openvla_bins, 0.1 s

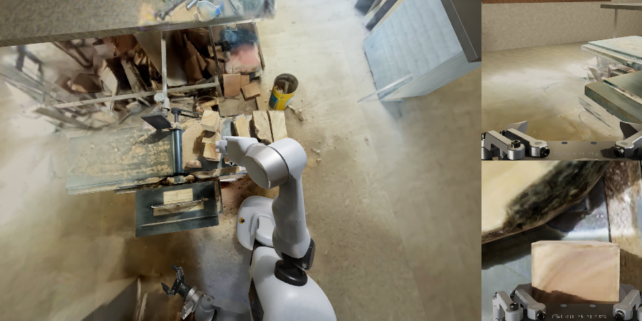R -58 -24 923, 0 16 99, -1 99 -16, 84. L -434 650 776, -88 -33 35, 39 -91 15, 102. Camera 968, 0 -16 -99

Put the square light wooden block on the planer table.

128 128 130 128 128 128 108 128 128 128 128 128 128 255
